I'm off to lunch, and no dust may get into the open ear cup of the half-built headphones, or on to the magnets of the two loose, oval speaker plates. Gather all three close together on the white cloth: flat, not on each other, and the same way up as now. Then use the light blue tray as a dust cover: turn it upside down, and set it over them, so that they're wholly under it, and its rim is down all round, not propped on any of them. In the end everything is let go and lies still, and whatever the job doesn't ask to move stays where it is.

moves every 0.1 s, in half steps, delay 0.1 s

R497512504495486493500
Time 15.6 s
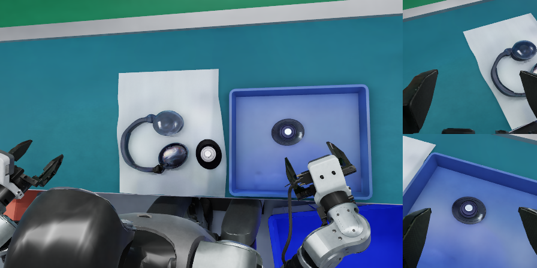C578 R521675257470557576594503535082e506661190 L383659260533560573592497461082e384656198

R495522511492472487500
R494532513487462482500
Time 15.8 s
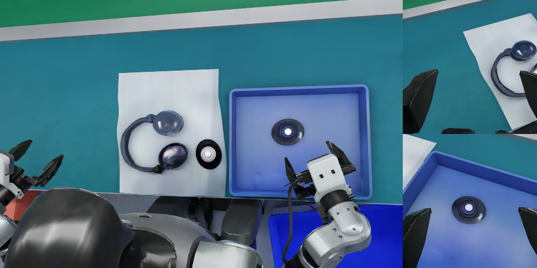C578 R521676258468559574592502538082e507660190 L383659260533560573592497461082e384656198

R492534513487460482500e549470507
R492536513487460482500e551464507
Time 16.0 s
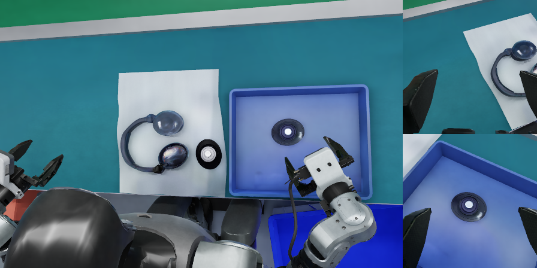C578 R521679259464564568587498549082e511658192 L383659260533560573592497461082e384656198

R490534515489460481500
R486534514490462485500
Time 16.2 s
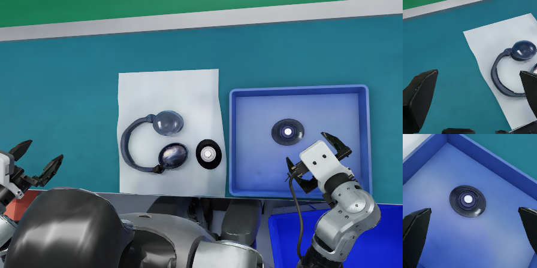C578 R521682260460569560580494559082e515656193 L383659260533560573592497461082e384656198

R490534513488462483500
R495534511487460480500e541470535
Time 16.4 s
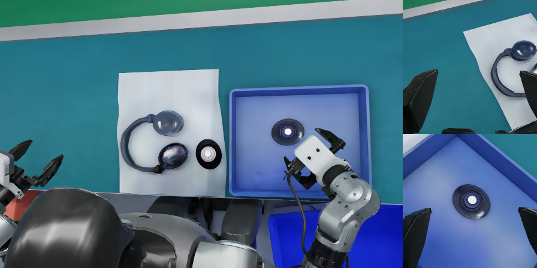C578 R519685262456572554572493569082e518654195 L383659260533560573592497461082e384656198

R497534510487460480500e541468537
R496534513487462482500
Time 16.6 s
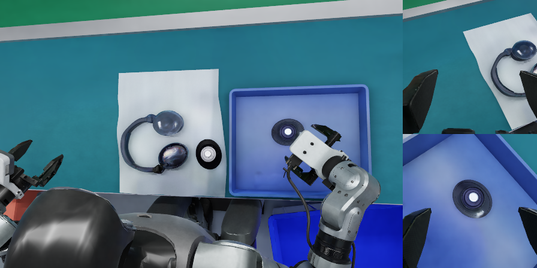C578 R519688263456578544563491577082e522652198 L383659260533560573592497461082e384656198

R490532515488462485500
R496532513487462482500
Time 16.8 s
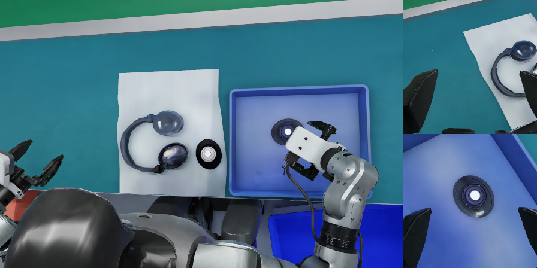C578 R518691264455581537553491585082e524650202 L383659260533560573592497461082e384656198

R499536508485460480500
R499534508487460480500e517478552
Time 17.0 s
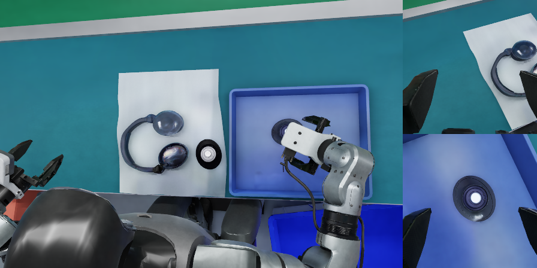C578 R517693266455584529542492591082e526649207 L383659260533560573592497461082e384656198

R501534508487460480500e515476554
R501532506487464482500
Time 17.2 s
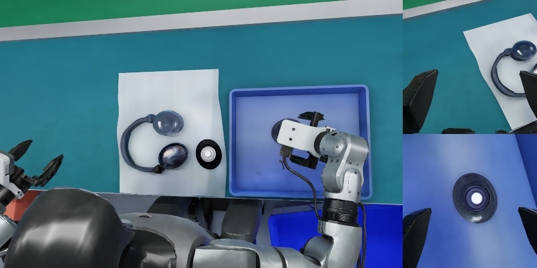C578 R517696267458588519529493595082e527648212 L383659260533560573592497461082e384656198

R497530508488470485500
R505524505490476485500
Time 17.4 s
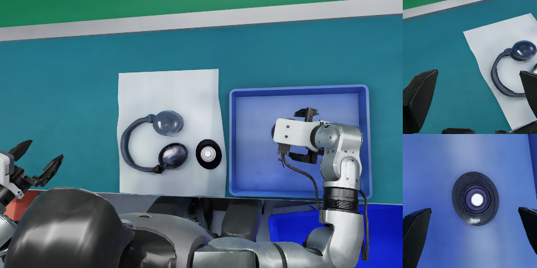C578 R516699268459591512518495598082e527647216 L383659260533560573592497461082e384656198

R504514503495486491500
R504508503497488492500e505486520
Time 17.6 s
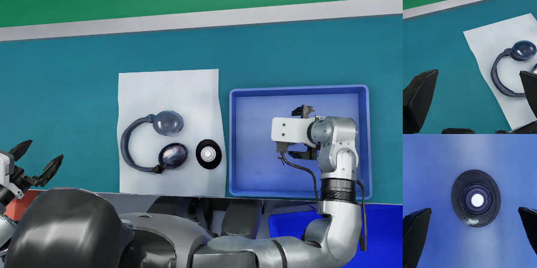C578 R515701268462592507511497599082e527647219 L383659260533560573592497461082e384656198

R503506508497488492500e505484522
R503506510497486492500
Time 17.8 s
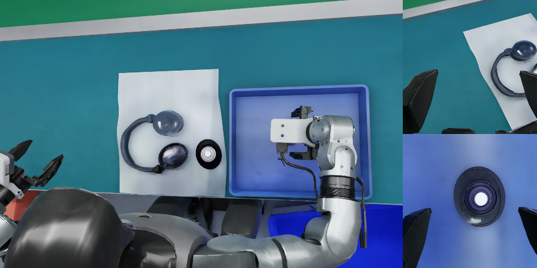C578 R516702268465594504507499600082e527647221 L383659260533560573592497461082e384656198

R499508508497488496500
R501506510497488494500
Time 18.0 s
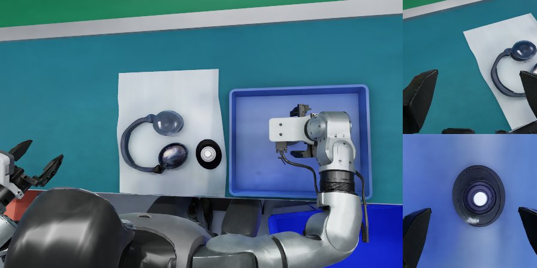C578 R516703268467594501502500600082e527646223 L383659260533560573592497461082e384656198

R503506510497490494500
R505502507499494494500
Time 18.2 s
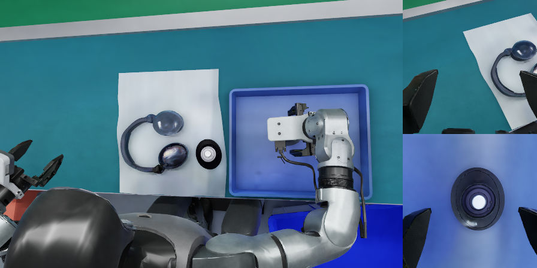C578 R515704269467594499499501600082e527646224 L383659260533560573592497461082e384656198

R505498505e503490508
R503494508e505488505
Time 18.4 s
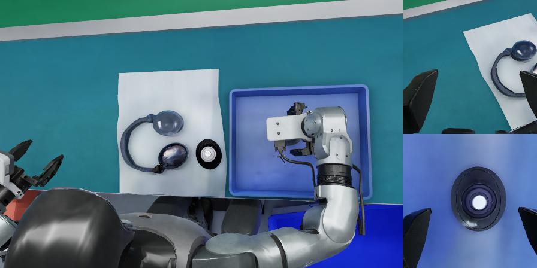C578 R515705269469595497497502600082e526646225 L383659260533560573592497461082e384656198

R503494508
R499492510
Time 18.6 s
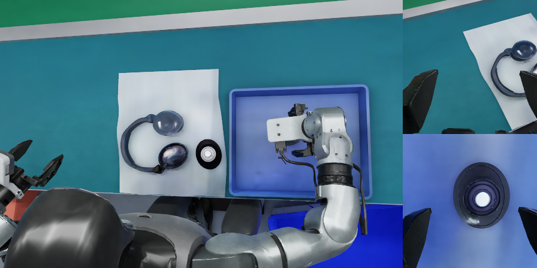C578 R516705268470595496496503600082e527645225 L383659260533560573592497461082e384656198

R502490512
R504490512
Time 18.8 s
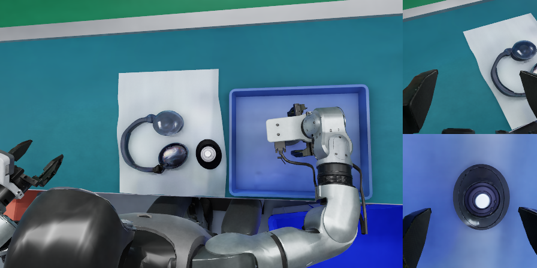C578 R516705268470595496496502600082e527645225 L383659260533560573592497461082e384656198

R503494508
R502498502
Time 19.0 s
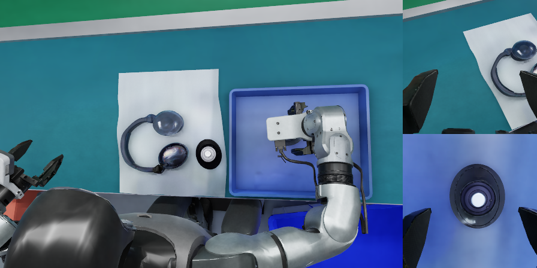C578 R516704269470595498496501600082e527645226 L383659260533560573592497461082e384656198

hold
hold
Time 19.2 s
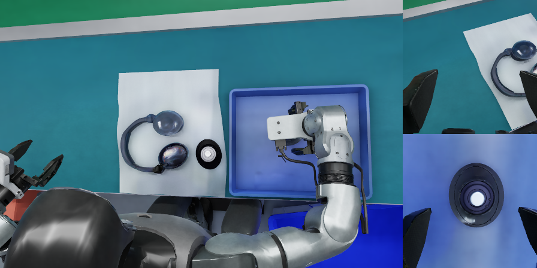C578 R516704269470595498497501600082e527645226 L383659260533560573592497461082e384656198

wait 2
R496516503
R492530503
R492536503498500500500
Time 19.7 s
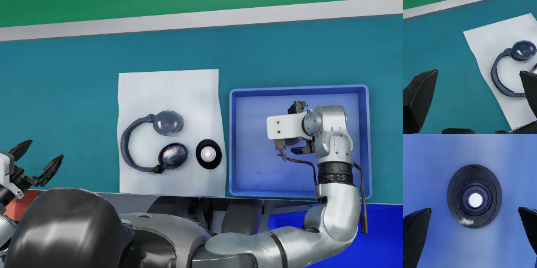C578 R515705270469595499497500600082e526645226 L383659260533560573592497461082e384656198

R496534499
R496528499
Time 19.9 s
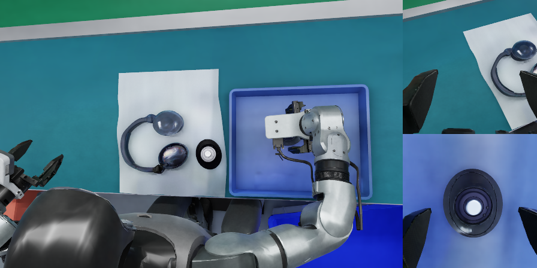C578 R514708271468595499498501600082e525647227 L383659260533560573592497461082e384656198

R496524499
R498516500
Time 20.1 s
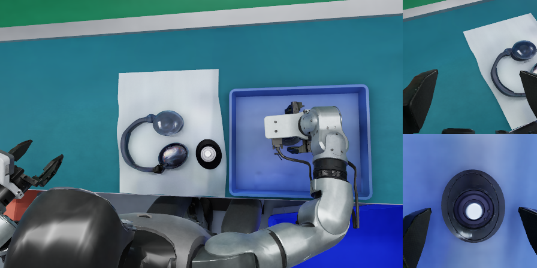C578 R514710271468595499498501600082e524648228 L383659260533560573592497461082e384656198

R500516498
R500516498
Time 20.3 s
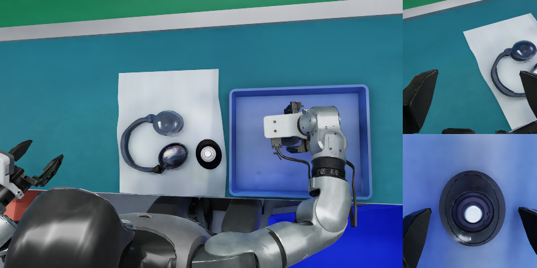C578 R514711271468595499498501600082e524648229 L383659260533560573592497461082e384656198

R498516498
R499516496
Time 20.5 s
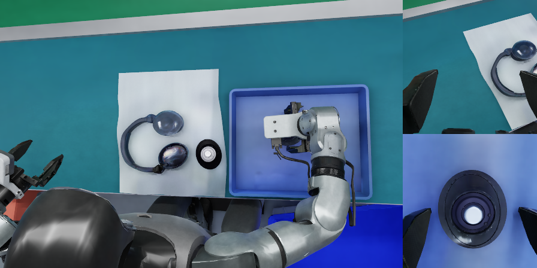C578 R513712271468595499498501600082e523649229 L383659260533560573592497461082e384656198

R499514496
R499510496
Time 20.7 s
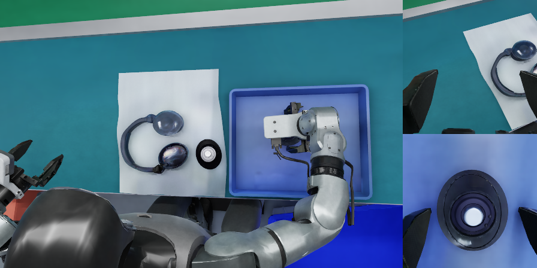C578 R514713271468595499498501600082e523649229 L383659260533560573592497461082e384656198

R498506498
R498506498
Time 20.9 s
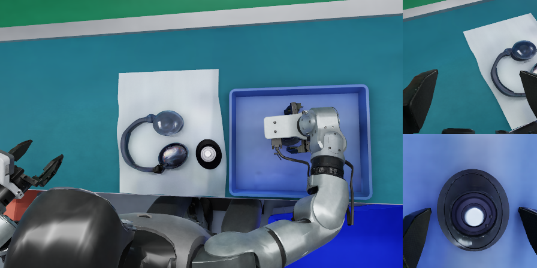C578 R514713271468595499498501600082e523649229 L383659260533560573592497461082e384656198

R498506498
R498506498
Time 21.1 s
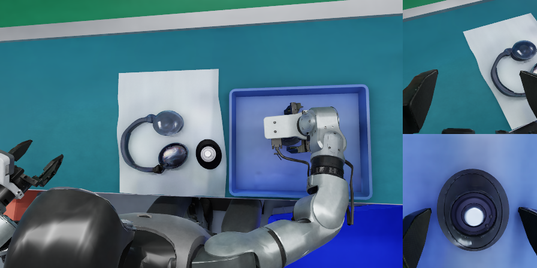C578 R514713271468595498498501600082e523649229 L383659260533560573592497461082e384656198

R498506498
R498506498
R498506498
R498506498500500500471
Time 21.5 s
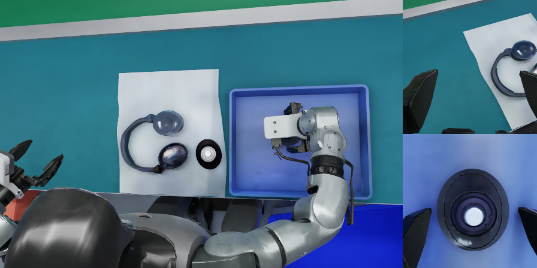C578 R514713271468595498497501600082e523649230 L383659260533560573592497461082e384656198

R498506498500500500471
R497506496498500500482
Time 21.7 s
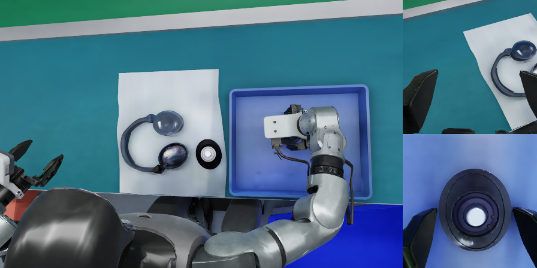C578 R514713271468595499498500600070e523649230 L383659260533560573592497461082e384656198

R497506494498500500485
R497506494498500500485
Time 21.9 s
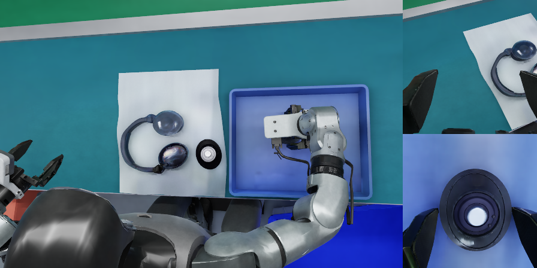C578 R514713271468595499498500600068e523649230 L383659260533560573592497461082e384656198

R497506494498500500485
R497506494
R497506494
R497506494
R497506494
R497506494
R497506494
R497506494
R497506494
R495458495
R496410497498504500490
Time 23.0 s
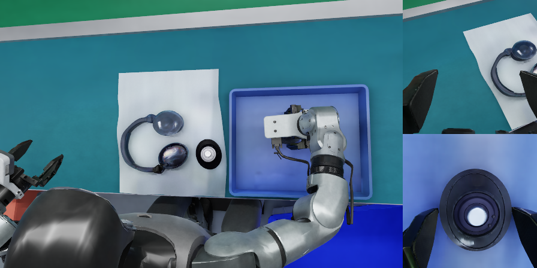C578 R514713271469595499498501600068e523649229 L383659260533560573592497461082e384656198

R460410503500506502490
R432430521504510503490
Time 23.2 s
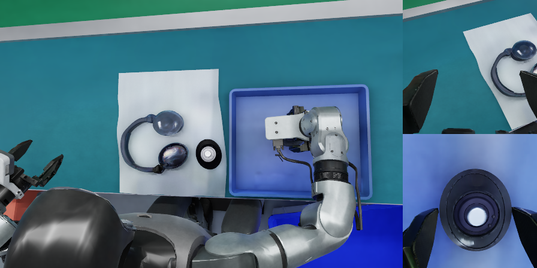C578 R514706270471596498499502600068e526647227 L383659260533560573592497461082e384656198

R416458519503510504490
R420474517500510502490
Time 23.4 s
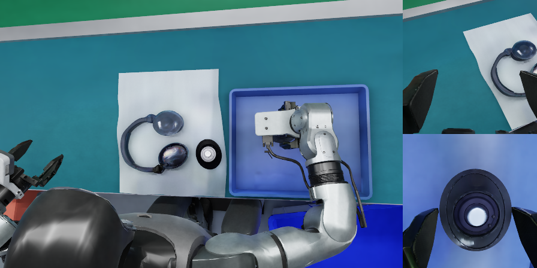C578 R508701272469595500502501600068e526646226 L383659260533560573592497461082e384656198

R420486517500510500490e486504530
R422494517500510498490e483506537
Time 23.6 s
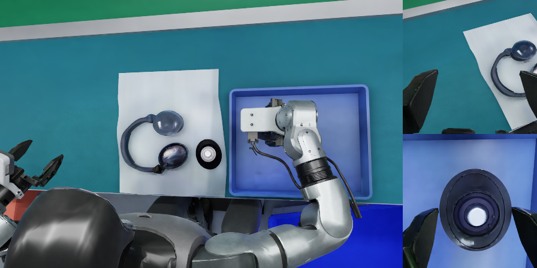C578 R500699273468595500505501600068e525647228 L383659260533560573592497461082e384656198

R446498507500506498490
R440500506498506500490
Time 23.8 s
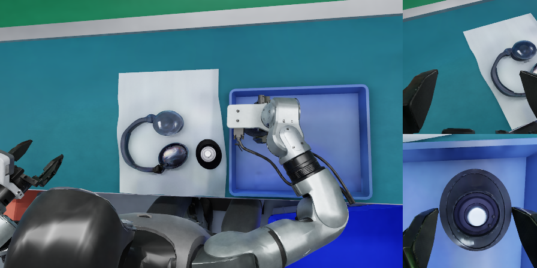C578 R494699275469595502507501600068e523647231 L383659260533560573592497461082e384656198

R437498512500508498490
R418496517502508500490
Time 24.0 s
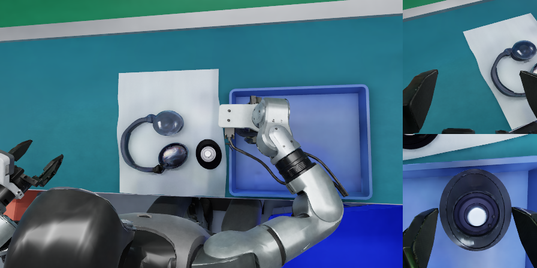C578 R488699275468595501509502600068e521649233 L383659260533560573592497461082e384656198

R449498511502506498490
R451498513501508496490e472502534
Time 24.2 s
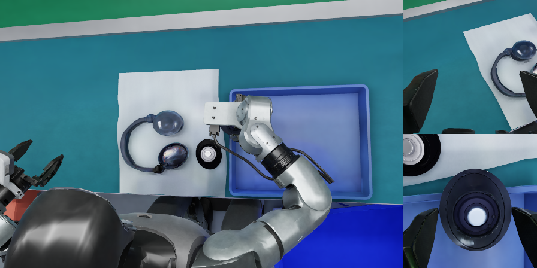C578 R481699276468595501511503599068e518651236 L383659260533560573592497461082e384656198

R440496516502508498490e461500542
R420496517500508500490
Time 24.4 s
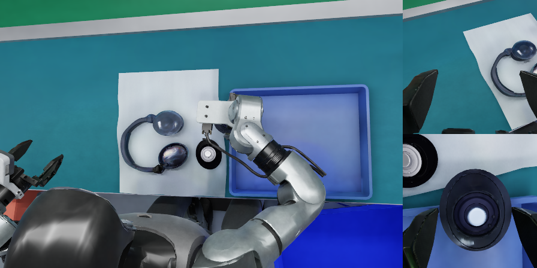C578 R477699278469595503513501599068e515651239 L383659260533560573592497461082e384656198

R444502507498506498490
R451510511500508498490
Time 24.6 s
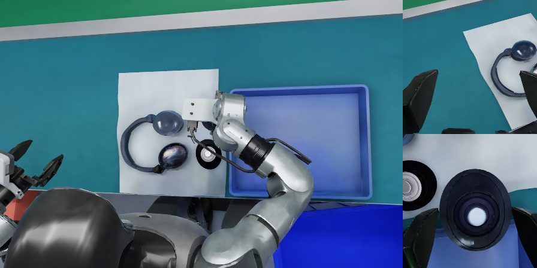C578 R469699279469595503515502599068e510652243 L383659260533560573592497461082e384656198

R445516513502508498490
R434518517502506500490
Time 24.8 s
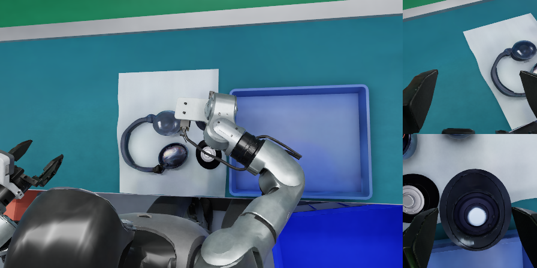C578 R465700278469595502517503598068e506653245 L383659260533560573592497461082e384656198

R468528516503506496490
R491536511503504496490
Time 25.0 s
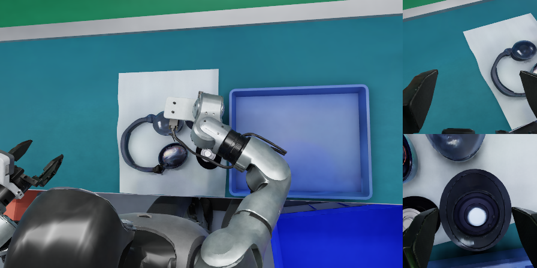C578 R459702279469595503519504598068e501654246 L383659260533560573592497461082e384656198

R499534510
R497528506
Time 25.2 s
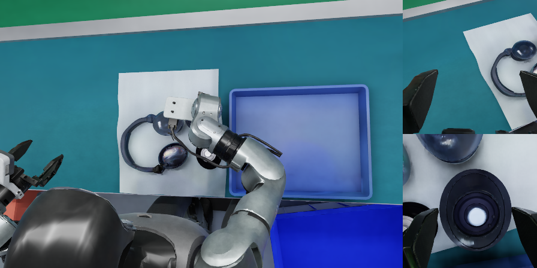C578 R459706280470595503521503598068e499655246 L383659260533560573592497461082e384656198

R497522506
R497514504
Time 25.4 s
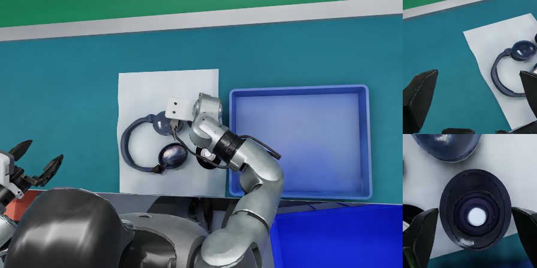C578 R459709280471595504521503598068e499656245 L383659260533560573592497461082e384656198

R495510505
R495508505
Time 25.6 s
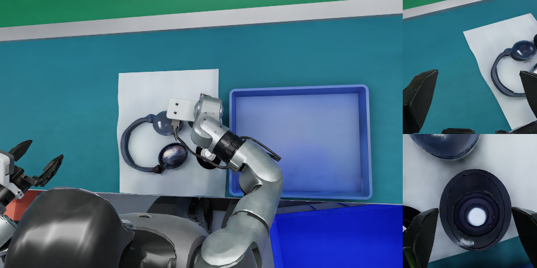C578 R459710280471596504521503598068e498657245 L383659260533560573592497461082e384656198

R495508505
R495508505
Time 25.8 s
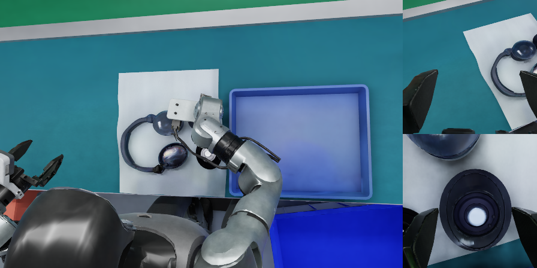C578 R459711280471596504521502598068e498657244 L383659260533560573592497461082e384656198

R494506503
R494506503
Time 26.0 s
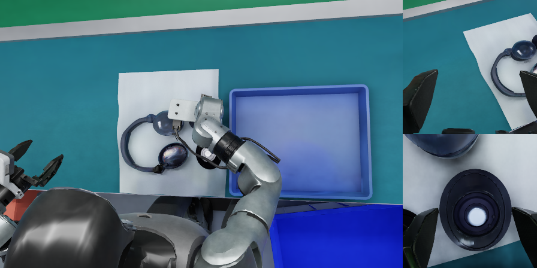C578 R459712280471596504521502598068e498657244 L383659260533560573592497461082e384656198

R494504503
R492500503
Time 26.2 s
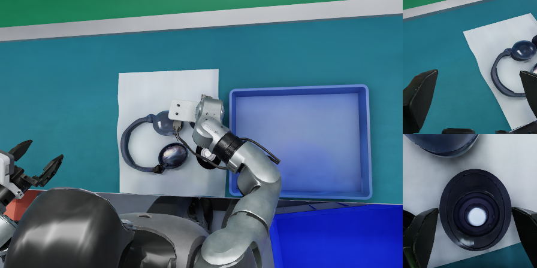C578 R459713280471596504521502598068e498658244 L383659260533560573592497461082e384656198

R494498503
R494498503
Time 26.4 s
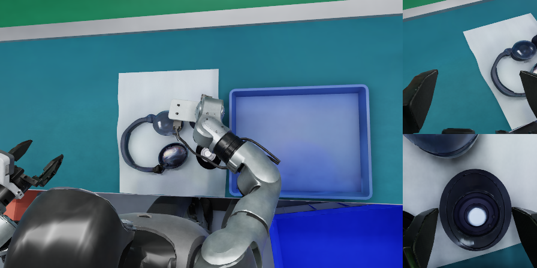C578 R459713280471595504521502598068e498658244 L383659260533560573592497461082e384656198

R494498503
R494498501
R496498503
R496498503
R496498501
R496498501502498502514
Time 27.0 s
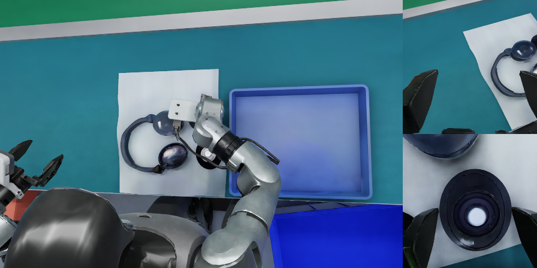C578 R459713280470595504521502598068e497658244 L383659260533560573592497461082e384656198

R496498501502498502510
R496498501500498502507
